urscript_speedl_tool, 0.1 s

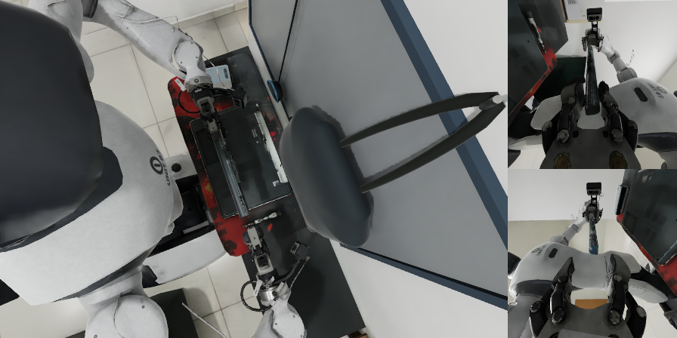R -6 740 -45, -34 3 94, -1 100 -4, 61. L -102 739 211, 35 0 -94, 0 -100 0, 22. Camera 967, 0 99 16, 100 0 0

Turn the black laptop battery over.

speedl(in_tool([-0.008, -0.002, 0.009, 0.06, 0.01, -0.02]), a=5) # right
rq_move(127) # right
speedl(in_tool([0.000, 0.000, 0.000, 0.00, 0.00, 0.00]), a=5) # left
rq_move(255) # left
